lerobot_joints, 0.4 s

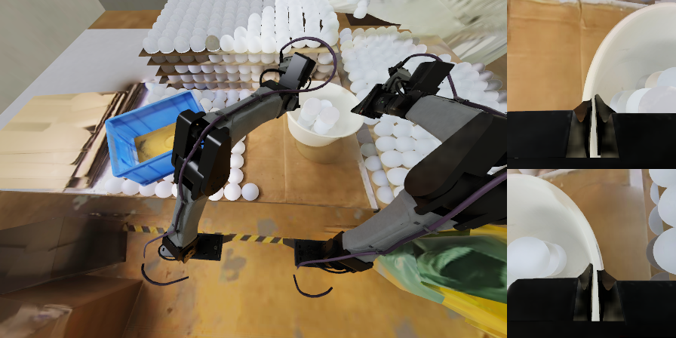R joints -22 117 90 -12 -26 1, 526 -368 132, 81 13 -57, -5 -96 -29, 4. L joints -35 132 117 -21 -21 -29, 533 -97 145, 82 -15 -55, -4 -98 22, 4. Camera 56 6 564, 40 4 -91, 6 -100 -2
{"right_j1.pos": -22.4, "right_j2.pos": 116.6, "right_j3.pos": 90.0, "right_j4.pos": -12.2, "right_j5.pos": -25.8, "right_j6.pos": 1.3, "right_grip.pos": 5, "left_j1.pos": -35.4, "left_j2.pos": 131.9, "left_j3.pos": 116.7, "left_j4.pos": -20.9, "left_j5.pos": -20.7, "left_j6.pos": -29.4, "left_grip.pos": 4}

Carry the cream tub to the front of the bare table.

{"right_j1.pos": -24.1, "right_j2.pos": 101.5, "right_j3.pos": 76.6, "right_j4.pos": -8.4, "right_j5.pos": -27.5, "right_j6.pos": -0.2, "right_grip.pos": 0, "left_j1.pos": -38.6, "left_j2.pos": 116.3, "left_j3.pos": 97.2, "left_j4.pos": -13.5, "left_j5.pos": -27.1, "left_j6.pos": -31.8, "left_grip.pos": 0}
